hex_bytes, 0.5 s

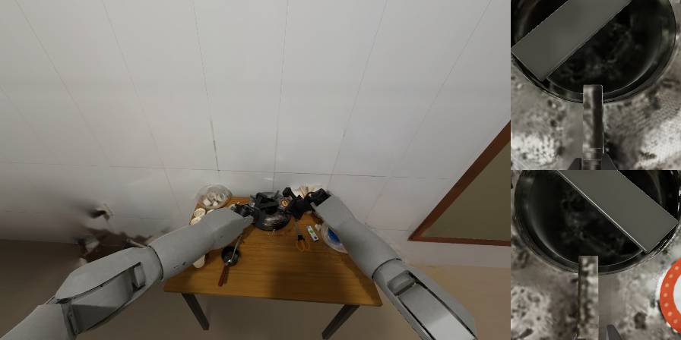R 148 732 609, -57 75 34, 52 0 85, 10. L 20 733 578, 34 75 57, 85 1 -52, 10. Base. Camera 796, 0 62 79, 100 0 0

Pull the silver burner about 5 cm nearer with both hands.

7776DC7A87F37F5800FFF71A8A574C80A7EA7F9FFF800800800
